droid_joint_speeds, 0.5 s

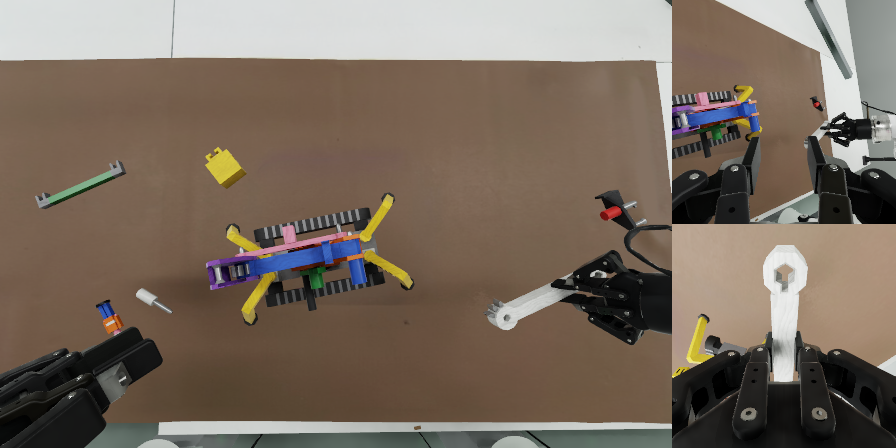R joints -5 -24 -2 -142 26 116 48, 418 -361 199, 5 40 -92, -91 -36 -21, 21. L joints -17 -47 -7 -135 -46 129 -9, 397 151 480, 45 -67 -59, -9 -69 72, 39. Camera 462 0 748, 11 0 -99, 0 -100 0

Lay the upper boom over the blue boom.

[0.06, -0.11, 0.14, 0.00, 0.20, 0.04, 0.38, 1.00, -0.08, 0.16, -0.16, 0.00, -0.24, 0.40, 0.29, 0.55]
